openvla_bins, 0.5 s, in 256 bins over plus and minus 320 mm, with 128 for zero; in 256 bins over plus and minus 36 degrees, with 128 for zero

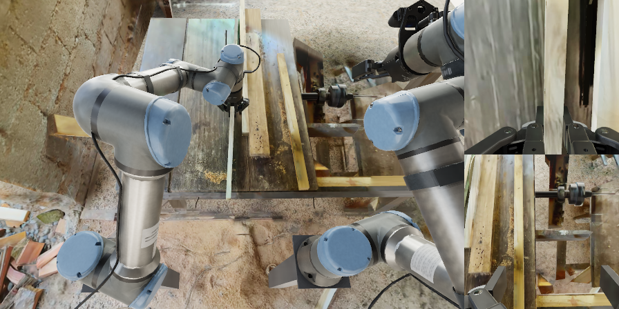R 349 -188 666, 0 -2 100, 100 0 0, 87. L 1 -168 1115, 0 47 88, 100 2 -1, 18. Camera 919, 1 -47 -88

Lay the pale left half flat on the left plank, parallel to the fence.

128 128 128 128 128 128 255 125 124 119 127 128 129 0
